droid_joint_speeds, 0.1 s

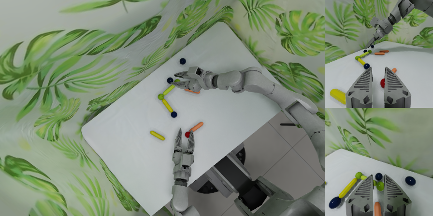R joints -46 -35 -20 -105 62 -67 -12, 644 -106 64, 60 40 -69, 43 -89 -15, 40. L joints 102 24 -3 -141 -3 36 -44, 409 40 78, 56 -70 -45, -79 -61 -3, 48. Camera 520 95 1160, 5 -5 -100, -68 -74 0

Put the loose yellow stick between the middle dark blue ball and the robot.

[0.00, 0.00, 0.00, 0.00, 0.00, 0.00, 0.00, 0.66, 0.01, -0.08, 0.23, -0.02, -0.13, 0.03, 0.79, 0.59]
